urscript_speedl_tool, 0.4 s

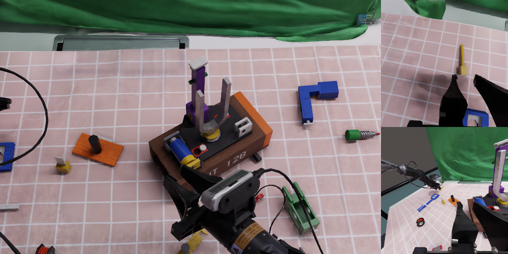R -19 706 310, -69 13 71, 71 32 63, 31. L -413 824 510, -11 84 54, 98 0 19, 39. Camera 861, 0 87 49, 100 0 0

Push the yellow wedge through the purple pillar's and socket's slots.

speedl(in_tool([0.000, 0.000, 0.000, 0.00, 0.00, 0.00]), a=5) # right
rq_move(174) # right
speedl(in_tool([0.001, -0.004, 0.030, 0.00, 0.00, 0.00]), a=5) # left
rq_move(154) # left
